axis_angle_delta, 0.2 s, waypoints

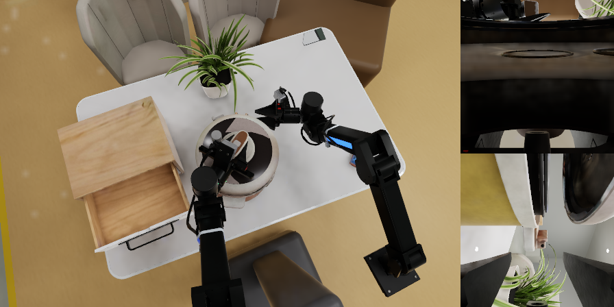R 591 -91 211, 42 91 -7, 5 5 100, 63. L 489 31 344, 59 -79 -17, 80 60 -3, 43. Camera 271 151 1064, 26 -11 -96, -39 -92 0

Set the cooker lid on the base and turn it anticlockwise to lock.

right position: -0.2 0.2 -0.4; rotation: 0.17 0.89 0.41 0.9; gripper: 6.3
left position: -0.5 -0.2 -0.9; rotation: 0.67 0.18 -0.72 1.9; gripper: 0.0
